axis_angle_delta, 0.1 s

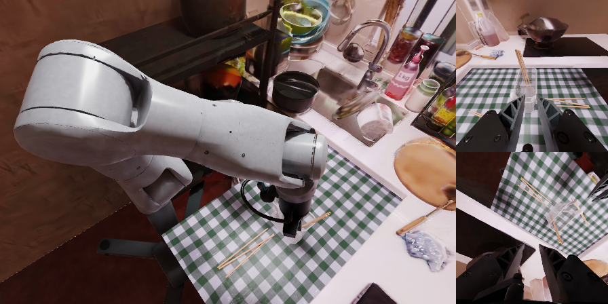R 209 -440 390, 13 -19 -97, 84 54 0, 25. L 327 -265 240, 5 -79 -61, -100 -4 -3, 19. Camera -65 -520 966, 39 48 -79, 78 -63 0

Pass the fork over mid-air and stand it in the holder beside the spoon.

right rotation: -0.89 -0.10 0.45 0.1; gripper: 2.6
left position: 0.2 2.2 1.7; rotation: -0.27 -0.92 0.29 0.5; gripper: 2.0
